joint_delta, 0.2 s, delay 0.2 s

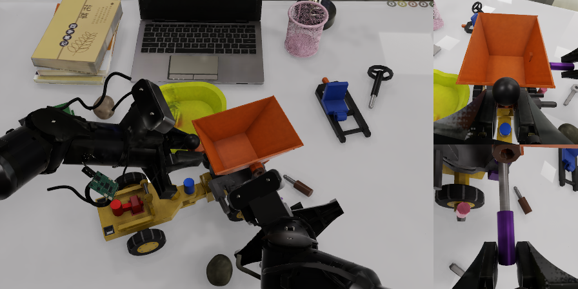R joints 46 86 -45 -52 42 61, 290 -150 95, 60 -16 -78, 31 -86 41, 16. L joints -23 108 -75 -66 45 89, 375 -1 168, 29 -78 -56, -94 -35 0, 14. Camera 6 -37 726, 56 -1 -83, -1 -100 0

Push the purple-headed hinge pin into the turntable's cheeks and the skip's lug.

R489509489500491497484 L500503497503509501486
